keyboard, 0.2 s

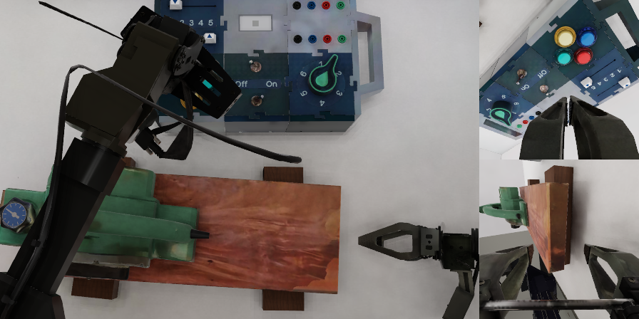R 198 835 24, -92 39 6, 39 92 -1, 69. L -52 692 244, 11 96 24, -73 -9 68, 0. Camera 907, 0 98 17, 100 0 0

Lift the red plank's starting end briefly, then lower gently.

R> a9 f3
